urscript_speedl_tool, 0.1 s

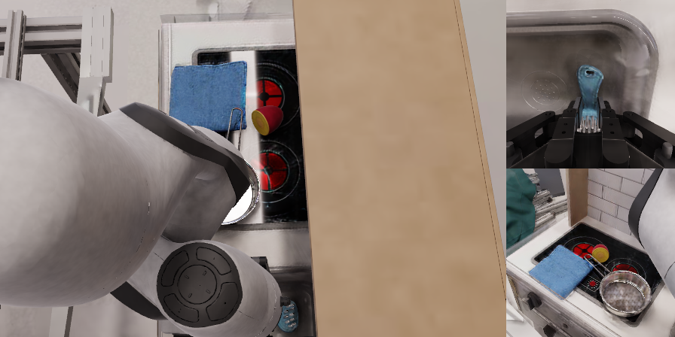R 19 818 70, 19 98 1, 0 -1 100, 18. Camera 803, 0 95 32, 100 0 0

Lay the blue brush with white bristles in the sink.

speedl(in_tool([-0.001, 0.002, 0.025, 0.00, -0.02, 0.00]), a=5)
rq_move(255)
